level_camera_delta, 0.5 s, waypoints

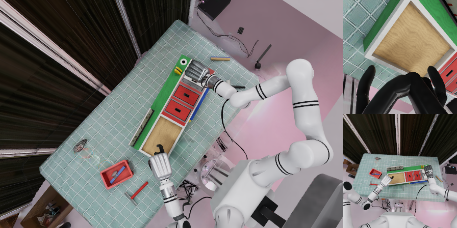R 111 969 347, -1 100 4, -87 -3 50, 35, tips -24 90 124, -43 117 151, -31 77 82, -45 76 74, -65 69 67. L -64 957 -53, 12 93 36, -18 -33 92, 83, tips 26 79 135, 43 149 147, 39 79 96, 49 70 65, 58 73 48. Camera 1123, -1 99 15, 100 1 0

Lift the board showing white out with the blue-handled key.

R500495490497499499465t500500500i500500500l500500500 L500500500500500500506t500500500i500499500r500500500
